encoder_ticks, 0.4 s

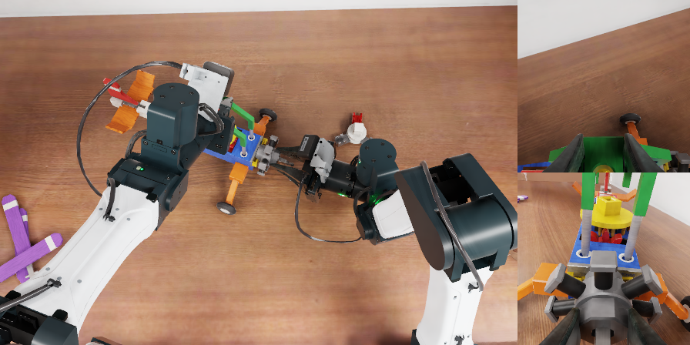R joints 14 120 34 70 -51 -18, 361 -24 84, 41 90 -16, 91 -40 9, 30. L joints -22 86 55 0 1 2, 417 77 207, 79 -34 -51, -40 -91 0, 26. Camera 24 20 904, 36 0 -93, -3 -100 -1
2204,3413,2437,2848,1472,1845,30,1798,3021,2670,2052,2065,2067,26

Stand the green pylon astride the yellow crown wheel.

2204,3413,2437,2848,1473,1845,0,1799,3028,2658,2067,2067,2066,0
